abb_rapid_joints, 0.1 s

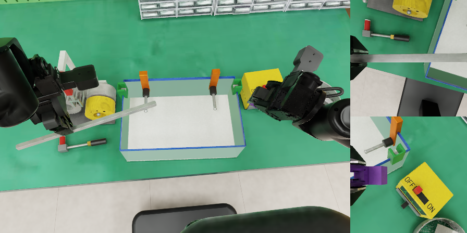R joints -36 -58 52 -119 -135 0 -76, 468 -216 212, 42 4 -91, -54 -79 -28, 30. L joints -109 56 -125 -104 34 52 -66, 431 321 236, -17 -5 -98, -96 -23 17, 12. Camera 151 58 862, 41 -4 -91, -10 -99 0
T_ROB_R: MoveAbsJ [-36.4,-57.9,52.4,-119.3,-134.6,0.1,-76.1], vmax, fine, tool0;
T_ROB_R: g_MoveTo 29.7;
T_ROB_L: MoveAbsJ [-109.1,56.3,-124.5,-103.8,34.4,51.6,-66.4], vmax, fine, tool0;
T_ROB_L: g_MoveTo 11.9;

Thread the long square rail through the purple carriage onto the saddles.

T_ROB_R: MoveAbsJ [-37.3,-56.2,54.4,-121.9,-128.2,1.1,-76.1], vmax, fine, tool0;
T_ROB_R: g_MoveTo 0.0;
T_ROB_L: MoveAbsJ [-105.3,51.1,-119.3,-102.0,37.9,57.7,-65.6], vmax, fine, tool0;
T_ROB_L: g_MoveTo 0.0;
